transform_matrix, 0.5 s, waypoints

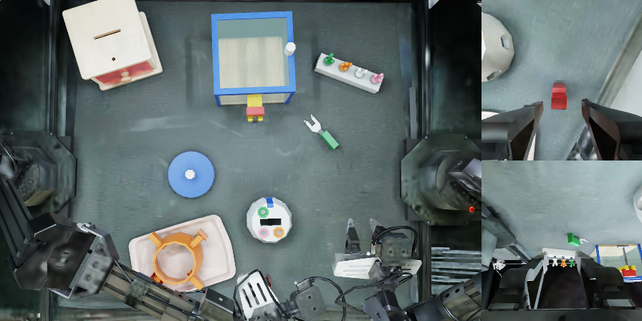R -89 -250 115, 73 2 -68, -1 100 1, 34. L -236 -63 90, 8 -22 -97, -90 -43 2, 39. Camera 0 -2 870, 5 0 -100, 1 -100 0
right matrix: -0.678 -0.015 0.735 -0.089 0.001 1.000 0.021 -0.250 -0.735 0.015 -0.678 0.115; gripper: 0.034
left matrix: 0.419 -0.905 0.081 -0.236 -0.878 -0.426 -0.217 -0.063 0.231 0.020 -0.973 0.090; gripper: 0.039

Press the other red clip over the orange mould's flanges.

right matrix: -0.676 -0.019 0.737 -0.090 0.003 1.000 0.028 -0.251 -0.737 0.021 -0.676 0.115
left matrix: 0.418 -0.904 0.091 -0.234 -0.882 -0.427 -0.200 -0.061 0.220 0.003 -0.976 0.068; gripper: 0.040
